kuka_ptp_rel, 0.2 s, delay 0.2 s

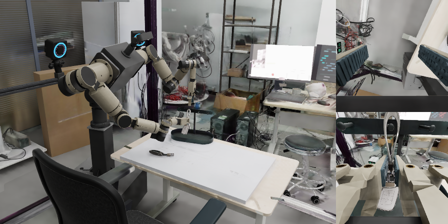R joints -25 115 -128 33 -88 36 -110, 428 143 142, 12 96 -26, 99 -11 4, 10. L joints -157 -74 117 -118 -37 132 -46, 366 448 146, -3 -2 -100, 4 -100 2, 76. Camera 966 -1672 884, -33 88 -34, 94 35 0

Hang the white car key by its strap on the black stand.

R: PTP_REL {A1 1.27, A2 1.95, A3 1.50, A4 -3.91, A5 1.37, A6 -0.25, A7 -3.21}
R: GRIP(0.0)
